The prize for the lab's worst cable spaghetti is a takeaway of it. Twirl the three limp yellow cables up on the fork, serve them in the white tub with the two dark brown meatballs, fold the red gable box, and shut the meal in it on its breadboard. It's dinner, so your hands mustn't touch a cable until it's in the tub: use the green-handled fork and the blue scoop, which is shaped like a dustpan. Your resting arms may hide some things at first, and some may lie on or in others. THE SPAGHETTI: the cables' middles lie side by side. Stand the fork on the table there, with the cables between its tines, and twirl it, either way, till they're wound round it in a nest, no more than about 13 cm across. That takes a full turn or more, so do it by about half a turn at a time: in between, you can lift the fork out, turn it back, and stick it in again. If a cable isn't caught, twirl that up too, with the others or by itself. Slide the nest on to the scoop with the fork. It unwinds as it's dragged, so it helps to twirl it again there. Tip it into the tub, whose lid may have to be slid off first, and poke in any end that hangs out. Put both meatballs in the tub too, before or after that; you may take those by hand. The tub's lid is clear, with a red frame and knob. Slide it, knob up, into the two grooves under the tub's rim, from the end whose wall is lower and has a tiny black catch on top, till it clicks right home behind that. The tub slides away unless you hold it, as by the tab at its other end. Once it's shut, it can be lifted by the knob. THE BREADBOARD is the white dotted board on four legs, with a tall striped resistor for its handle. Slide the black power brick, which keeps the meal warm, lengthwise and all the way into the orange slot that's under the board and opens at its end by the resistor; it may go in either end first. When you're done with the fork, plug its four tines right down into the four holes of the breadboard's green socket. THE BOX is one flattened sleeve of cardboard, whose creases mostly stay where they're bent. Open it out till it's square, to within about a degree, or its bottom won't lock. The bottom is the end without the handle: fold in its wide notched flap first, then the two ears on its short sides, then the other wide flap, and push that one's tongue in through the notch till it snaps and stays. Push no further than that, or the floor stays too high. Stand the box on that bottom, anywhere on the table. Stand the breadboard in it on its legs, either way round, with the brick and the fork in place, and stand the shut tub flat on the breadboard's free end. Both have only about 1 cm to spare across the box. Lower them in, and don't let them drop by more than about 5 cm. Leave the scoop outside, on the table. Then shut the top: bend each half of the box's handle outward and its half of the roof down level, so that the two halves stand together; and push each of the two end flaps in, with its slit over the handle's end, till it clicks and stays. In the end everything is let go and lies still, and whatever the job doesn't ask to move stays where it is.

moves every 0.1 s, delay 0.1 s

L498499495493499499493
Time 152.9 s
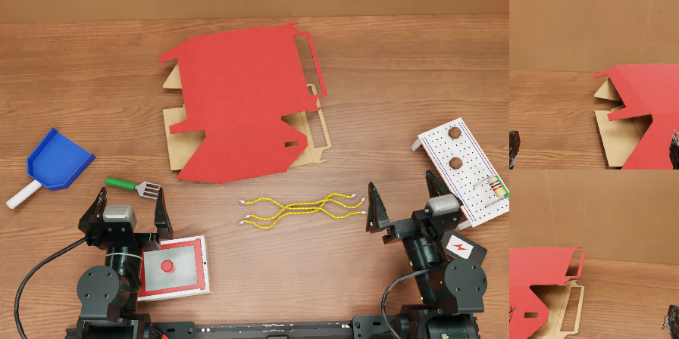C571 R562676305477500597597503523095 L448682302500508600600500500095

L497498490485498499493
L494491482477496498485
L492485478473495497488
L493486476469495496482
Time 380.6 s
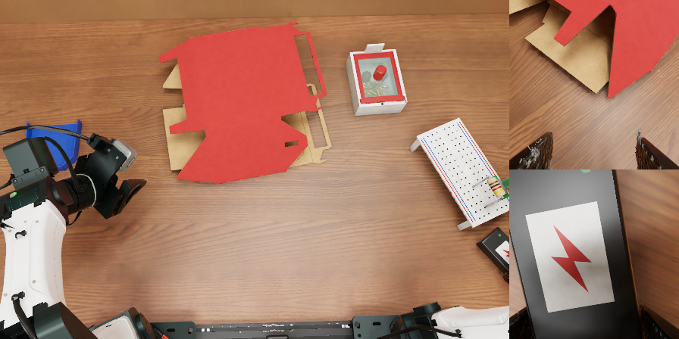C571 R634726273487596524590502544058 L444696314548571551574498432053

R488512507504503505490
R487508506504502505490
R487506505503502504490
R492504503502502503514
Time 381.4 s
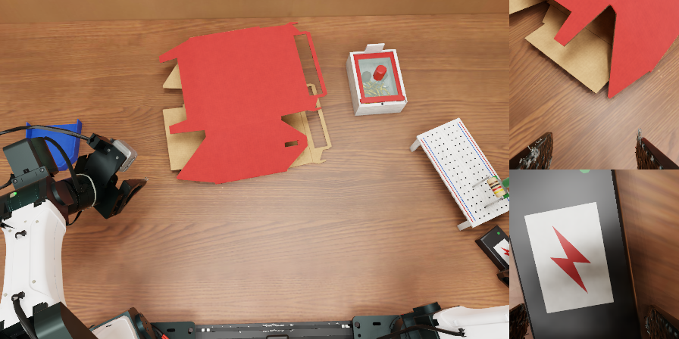C571 R635729274485594530591501541070 L444696314548571551574498432053

R496495509529500511500
R494495510526499510500
R494495511522499507500
R494496510515498504500
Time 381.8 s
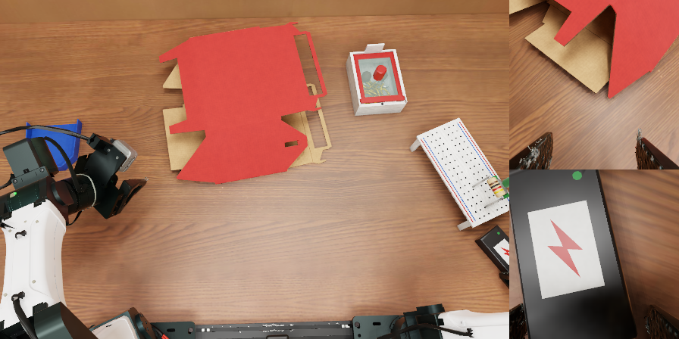C571 R635728274477584549592502539070 L444696314548571551574498432053

R495496508510499503500
R494497505506499502500
R493499504503499503500
R493499503502500503500
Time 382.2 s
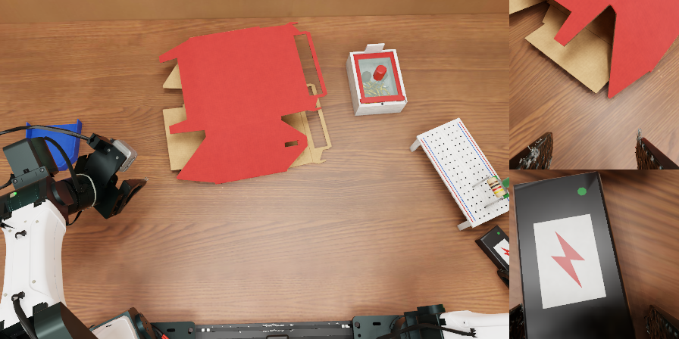C571 R635728276475580554591500542070 L444696314548571551574498432053

R494499503502500503500
R494499502502500502500
R494498502502501502500
R494499502502501502500
R494499503502500502500
R494499503502500502500
R494499502502501502500
R494499502502501502500
R494498502502501502500
R494499502502500502500
R494499502502500502500
R494499503502500502500
R492498504503501503500
R490497504504501504500
R490497504504501504500
R490497504504501504500
R492498503503501503500
R495499502502500502500
R494499503
R494499503
R494499502
R495499502502501502500
R495499502
R494499502
R494499502502500502500
R494499503502500502500
R494499503
R494499502502500502500
R495499502502501502500
R495499502502501502500
R494499502502500502500
R492498503503501503500
R490498504503501504500
R490498504503501504500
R490498504503501504500
R492498503503501503500
R495499502502501502500
R495499502
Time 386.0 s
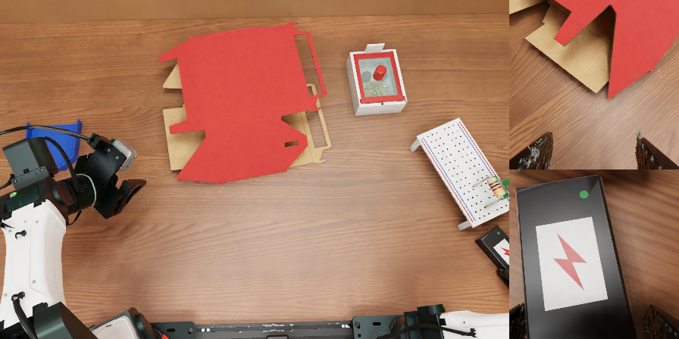C571 R634728276475580555591501542070 L444696314548571551574498432053

R495499502
R495499502
R495499502
R495499502
R495499502
R495499501
R495500501
R497499501
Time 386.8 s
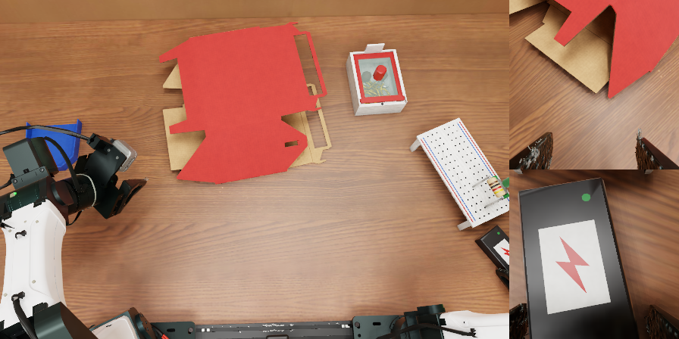C571 R634728276474579555591501541070 L444696314548571551574498432053

R498499501
R498499501
hold
hold
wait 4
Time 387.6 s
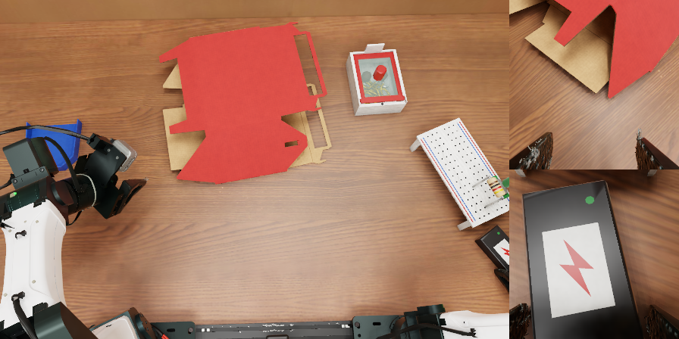C571 R633728276474579556591501541070 L444696314548571551574498432053

hold
hold
R501499499500500500460
R501499499500500500460
R501499500500500500460
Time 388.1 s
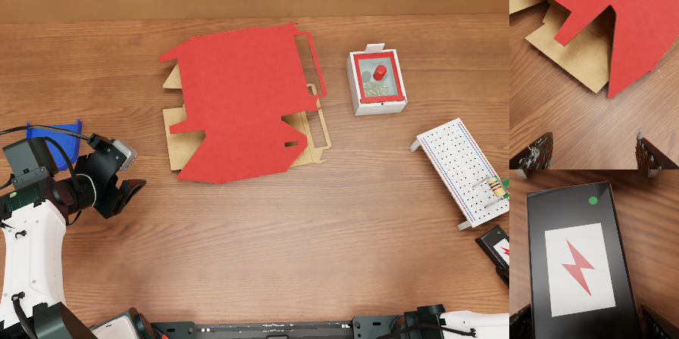C571 R633728276473578556591502541058 L444696314548571551574498432053

R501499500500500500460
R501499500500500500460
R498490500500507500490
R495480499501515501490
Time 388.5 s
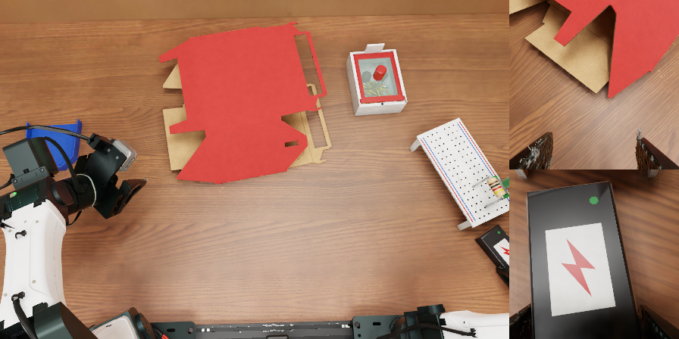C571 R633728276473578556591502541058 L444696314548571551574498432053

R496477503501517500490
R503477507502516499490
R503485511502511500490
R500491513502507500490
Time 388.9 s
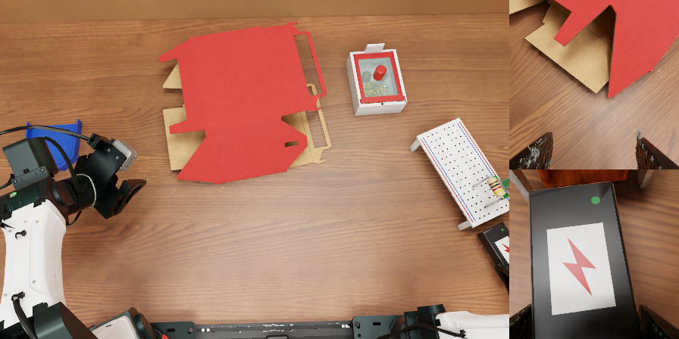C571 R630723276481579558597504526057 L444696314548571551574498432053

R500494511503503500490
R501494509503502499490
R507495505502501497490
R512497503501500496490
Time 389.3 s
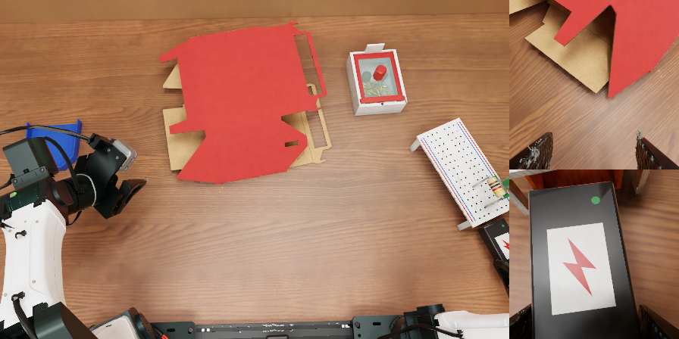C571 R629723277481579559597506523057 L444696314548571551574498432053

R512496502501500496490
R511496503501500496490
R511496503501499496490
R511496503501499496490
R511496503501499496490
R512496503501499496490
R512496503501499496490
R509497502501499497490
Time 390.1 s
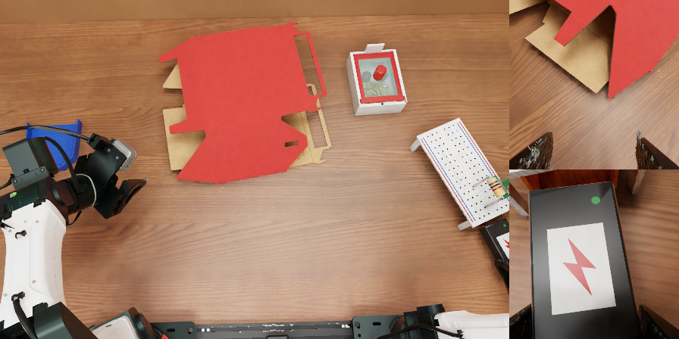C571 R630722278482579559597505523057 L444696314548571551574498432053

R507498502
R507499502
R507499502
R507498502
R507498502
R507498502
R507499502
R507499502
R505499502
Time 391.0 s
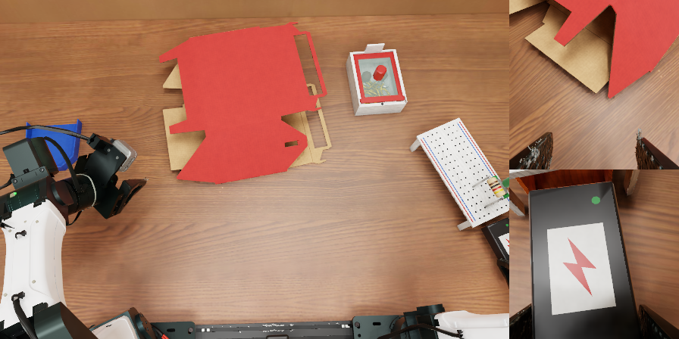C571 R631722278483579559597504523057 L444696314548571551574498432053

R504499502
R504499502
R504499502
R504500502
R504499502
R504500501
R503500501
R503500501
R503500501
R503500501
R503500501
R502500501
R502500501
R502499501
R502500501
R502500501
R502499501
R503499504503496499490
R504498508505493499490
R503498507504493499490
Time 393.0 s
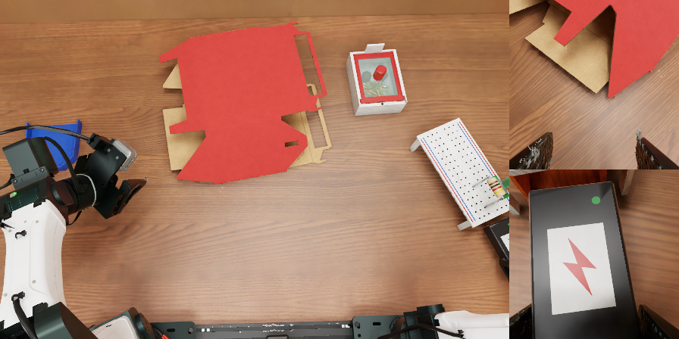C571 R633722278483579559597502525057 L444696314548571551574498432053

R499497506503495499490
R496498503502498500490
R495499501
R494499501
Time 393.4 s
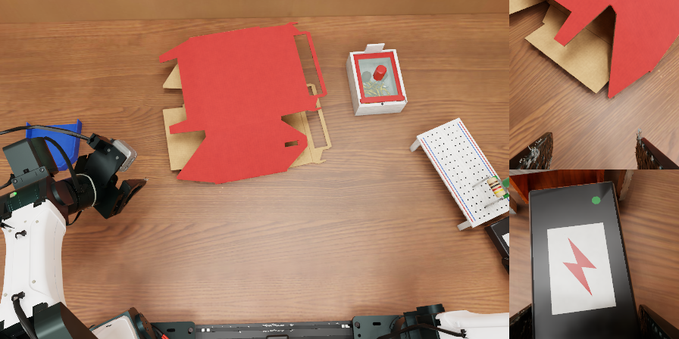C571 R633722279482578560596501528057 L444696314548571551574498432053

R494499501
R494499501
R494499501
R494499501
R495499500
R496499500
R497499500
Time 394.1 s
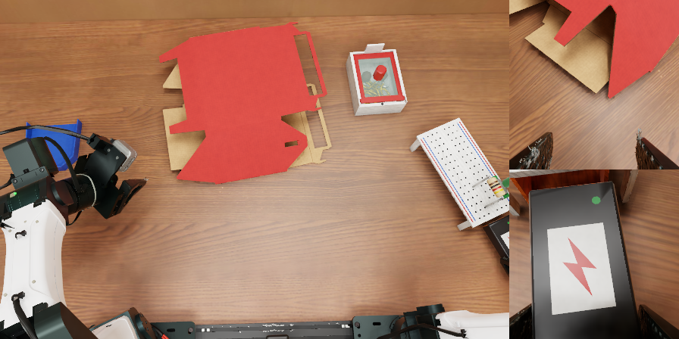C571 R633722279481578560596501528057 L444696314548571551574498432053

R497499500
R498499500
R498499500
R498499499
R498499499
R498499500
R498499500
R498499500
R498499499
R497498499499501501490
R497498499
R497498499
R498498499
R499498499
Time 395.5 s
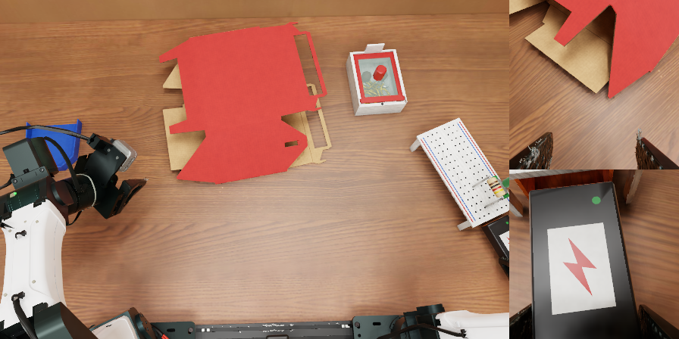C571 R632722279481577561596502529057 L444696314548571551574498432053

R501498500
R500498500
R500498500
R500498500
R500498500
R500498500
R501498500
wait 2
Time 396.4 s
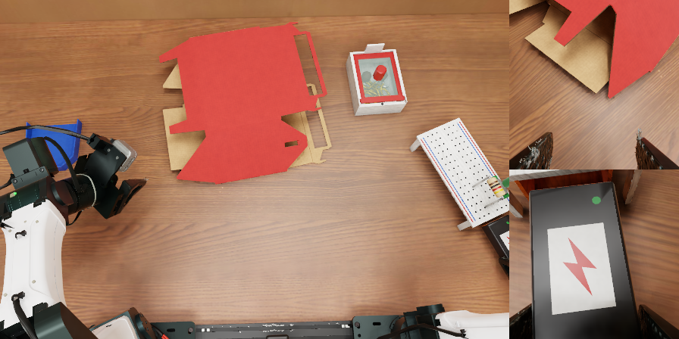C571 R632722279481577561596502528057 L444696314548571551574498432053

hold
R498500502500499500490
R495500504500498500490
R493500506
R492500506
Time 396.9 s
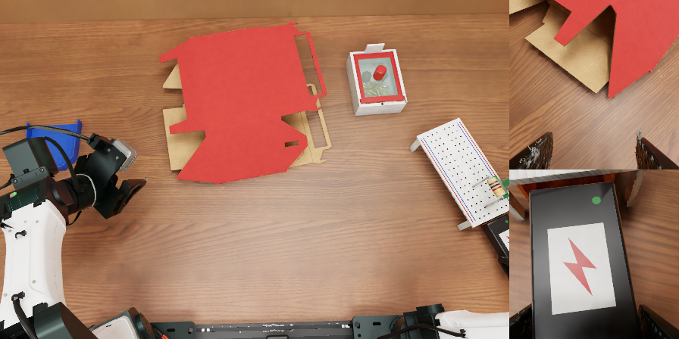C571 R631722280480577560596502529057 L444696314548571551574498432053

R493500506
R496500507
R497500508
R498500508
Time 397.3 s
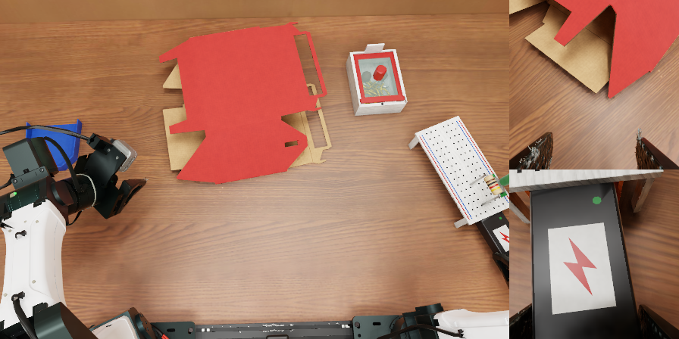C571 R629722282479578559595503530057 L444696314548571551574498432053

R498500506
R500500504
R502501502
R505501502
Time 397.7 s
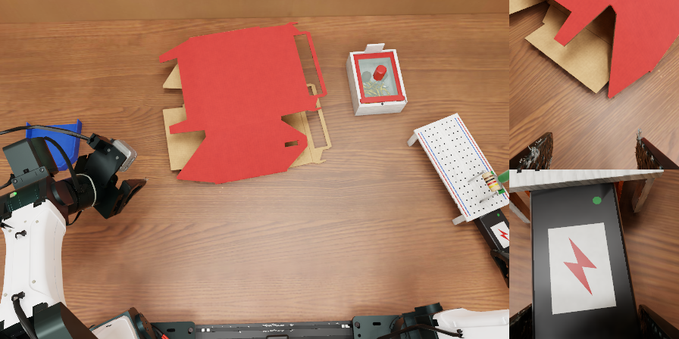C571 R628722283478578559595504530057 L444696314548571551574498432053

R505501502
R505501502
R505501502
R505501502
R504501502
R503501502
R503501501
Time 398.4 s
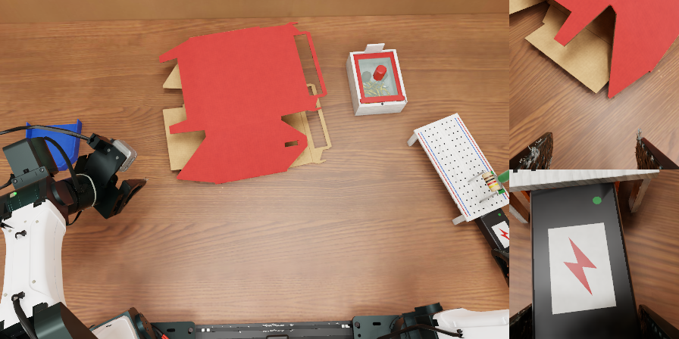C571 R629722283479578560595503530057 L444696314548571551574498432053

R502501501
R502501501
R502500501
R502500501
R502500501
R502500501
R502501501
R502501501
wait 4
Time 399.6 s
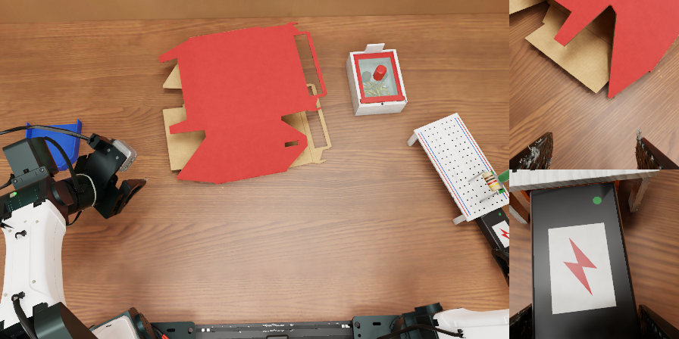C571 R629722284479577560595503530057 L444696314548571551574498432053

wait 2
R500501497
R499502494500501499490
R497502498
R494501502
R491501504
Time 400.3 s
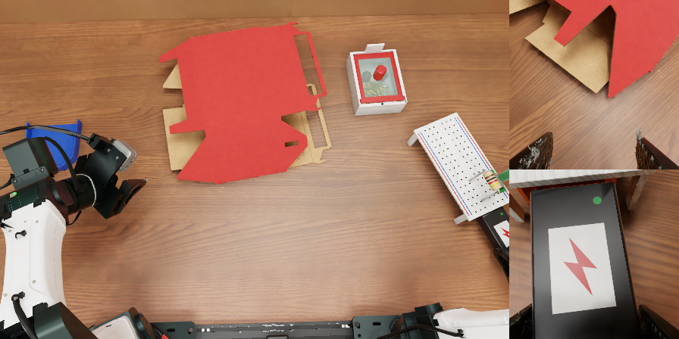C571 R630722284481577560596501529057 L444696314548571551574498432053

R488501505
R487500506
R486500506
R488499503
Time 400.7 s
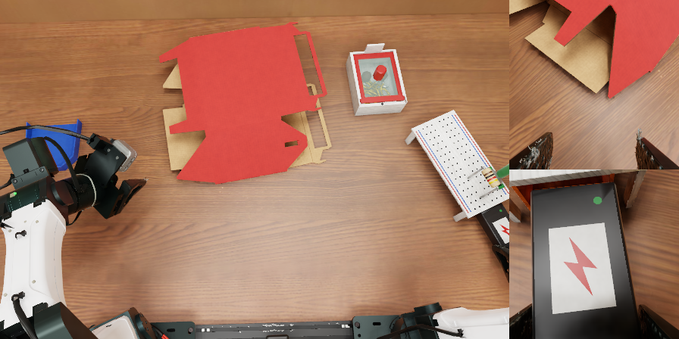C571 R630723286481577560596501529057 L444696314548571551574498432053

R489499500
R491499499
R491499499
R491499499
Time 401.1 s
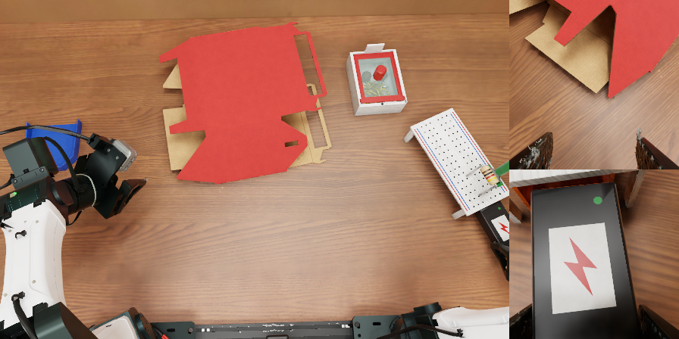C571 R629723287481577560596502528057 L444696314548571551574498432053

R491499498
R492499498
R492499498
R492499498
R492499498
R492499498
R493499499
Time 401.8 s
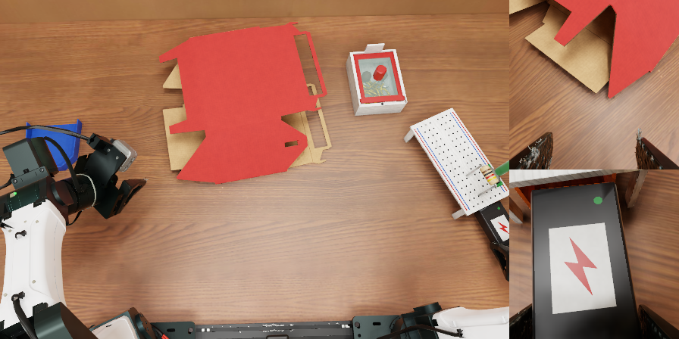C571 R629723287481577560596502528057 L444696314548571551574498432053

R495499499
R497500499
R498500499
R498500499
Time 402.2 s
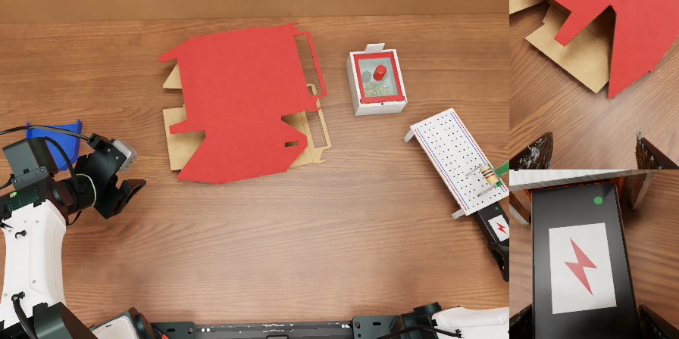C571 R628722287480577560596502528057 L444696314548571551574498432053

R498500499
hold
R498500499
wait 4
R499500501
R498500503
R497500505
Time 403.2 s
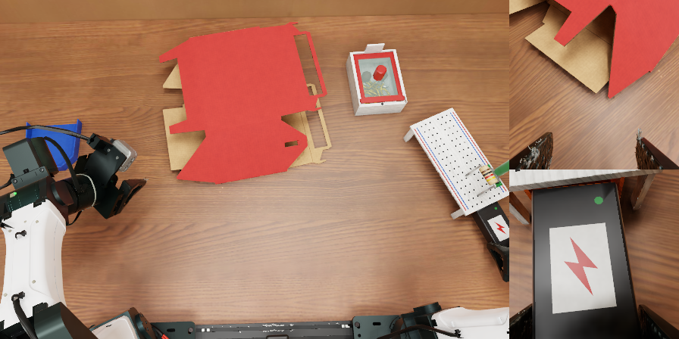C571 R627722287480577560596502529056 L444696314548571551574498432053

R498500506
R499500506
R499500505
R500500503
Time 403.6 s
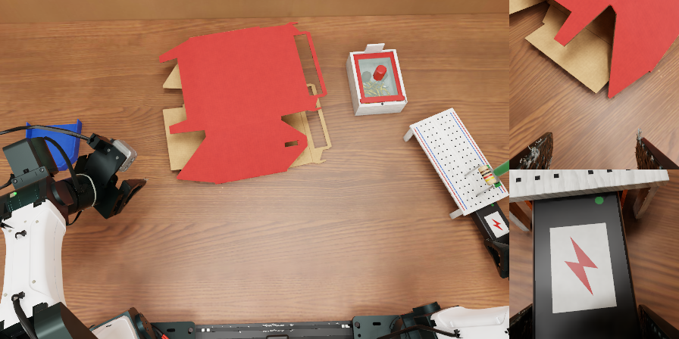C571 R626722289480577560595502530056 L444696314548571551574498432053

hold
hold
hold
hold
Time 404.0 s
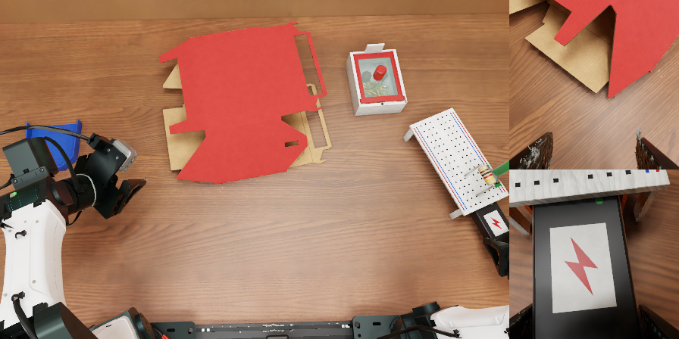C571 R626722289480577560596502529056 L444696314548571551574498432053

hold
hold
hold
R498500506500499500490
R496500511
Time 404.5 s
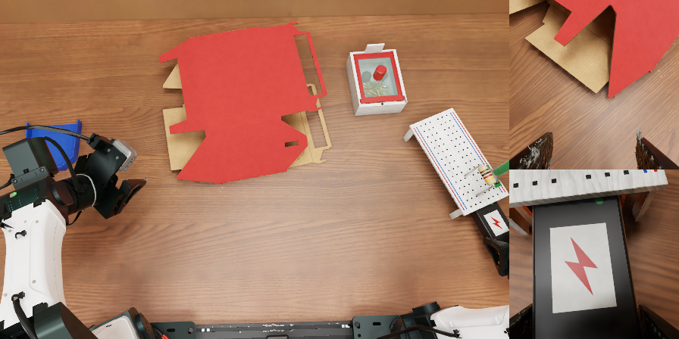C571 R626722289480577560596502529056 L444696314548571551574498432053

R493500516
R492501516499500501490
R491501516
R492501515498500501490
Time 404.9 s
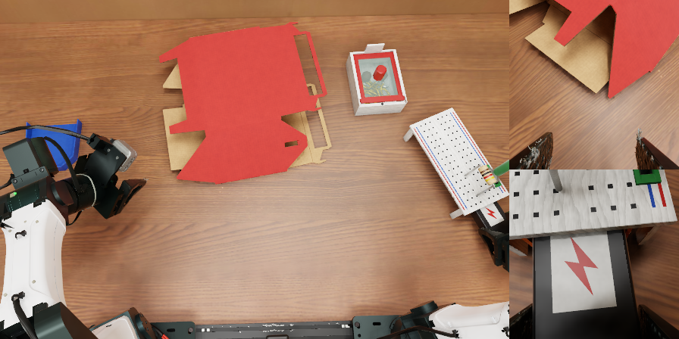C571 R624722295480577560595501532056 L444696314548571551574498432053

R492501514
R493502513
R496502507498501501514
R498502501498502501513
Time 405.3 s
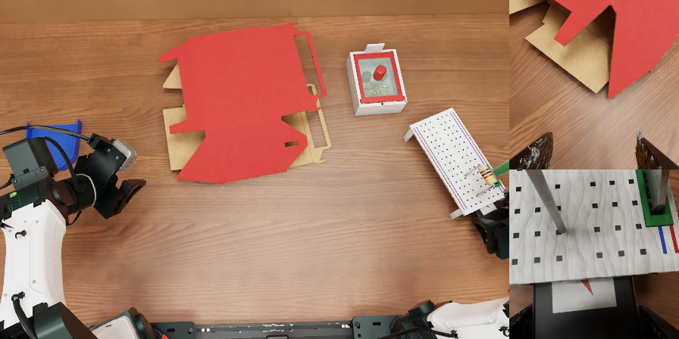C571 R621722300479578560594501533057 L444696314548571551574498432053

R500502498499501501511
R500503498
R500503498
R500503497
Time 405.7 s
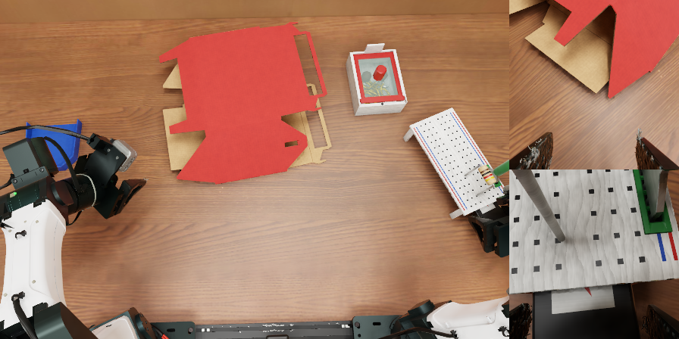C571 R621722301479577560595501532068 L444696314548571551574498432053

R505502492505498503500
R510501486512496505500
R514501479518493507500
R515500478523490507500
R514498484523490503500
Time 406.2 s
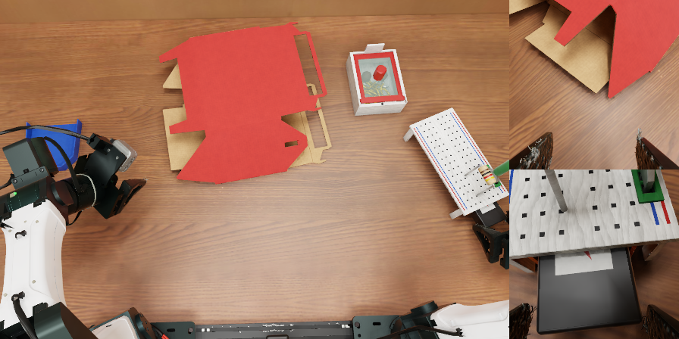C571 R623722295471569566594508533068 L444696314548571551574498432053

R514497489522490498500
R510497495516493495460
R509500498510495494460
R505501499505497496466
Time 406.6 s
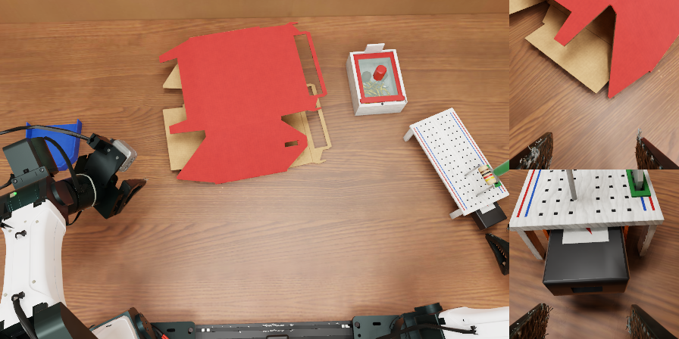C571 R625721292464555576592505540038 L444696314548571551574498432053

R504503498502499499483
R503504497501499500492
R503505497
R503505497
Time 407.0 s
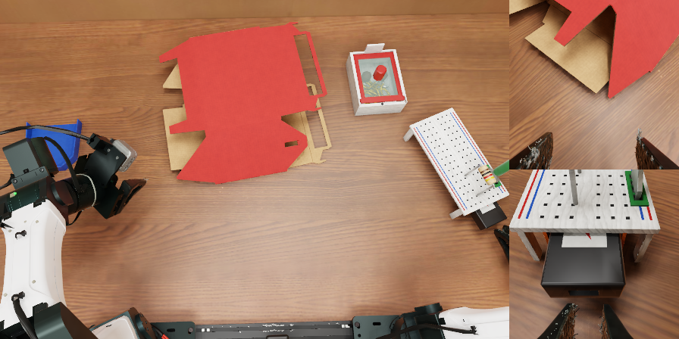C571 R626720292465554577591500542013 L444696314548571551574498432053

R503505497
R498504502
R493503507500500503500
R491503511
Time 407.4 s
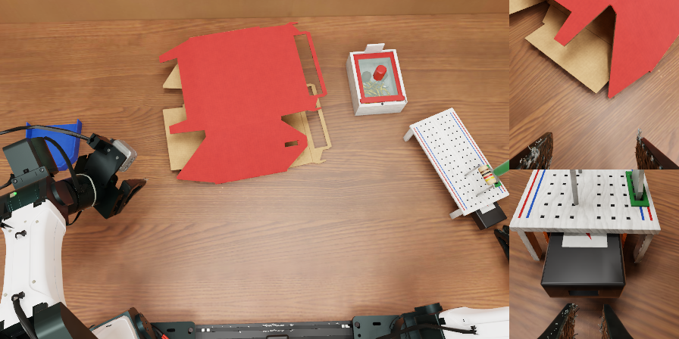C571 R626720293465553577591499542013 L444696314548571551574498432053

R487502514499500504500
R488500514499501503500
R489498514499501503500
R489497515499501504500
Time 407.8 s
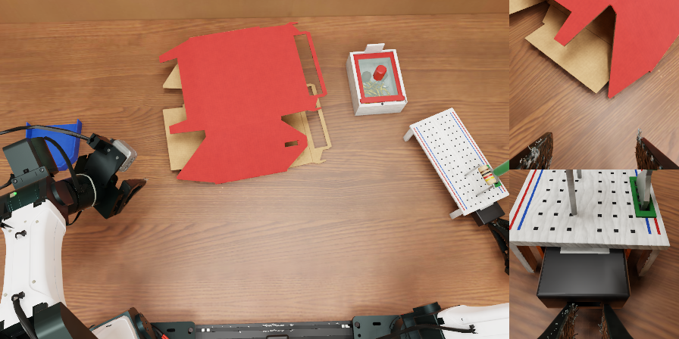C571 R624721297464553577590499543013 L444696314548571551574498432053

R489498515499501504500
R488498514499502504500
R488498513499502504500
R489499513499502504500
